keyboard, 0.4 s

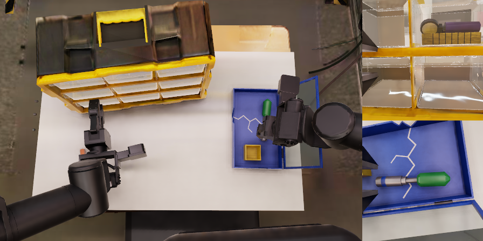R 250 905 128, 0 100 -1, 98 0 -17, 29. L -239 872 202, -14 14 98, 1 99 -14, 29. Camera 975, 0 98 18, 100 0 0

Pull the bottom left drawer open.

L> x29
